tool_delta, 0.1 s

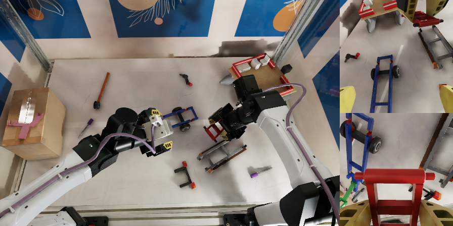R 165 723 334, -41 91 12, 62 37 -69, 45. L -16 666 303, 72 52 46, 36 28 -89, 84. Camera 905, 0 88 48, 100 0 0

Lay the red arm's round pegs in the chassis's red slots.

R467467504507489517455 L497510502495497501501
